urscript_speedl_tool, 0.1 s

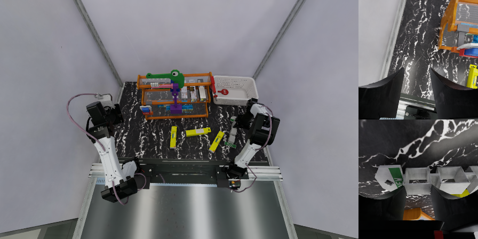R 410 935 484, -1 100 0, -37 0 -93, 47. L -361 681 408, -15 57 81, 98 0 19, 53. Camera 975, -1 87 49, 100 1 0

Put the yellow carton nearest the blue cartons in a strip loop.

speedl(in_tool([-0.013, 0.003, -0.091, 0.16, -0.04, -0.07]), a=5) # right
rq_move(253) # right
speedl(in_tool([-0.037, 0.081, -0.024, -0.02, 0.00, 0.06]), a=5) # left
rq_move(54) # left
